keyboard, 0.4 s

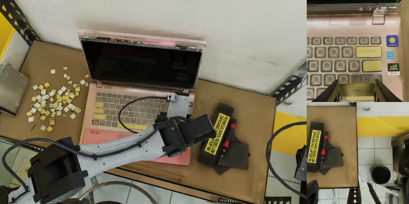R 349 584 71, 14 88 45, 97 -2 -25, 98. L 61 833 228, 5 82 57, 99 2 -10, 39. Camera 895, 0 95 32, 100 0 0

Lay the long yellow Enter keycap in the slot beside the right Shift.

L> x4
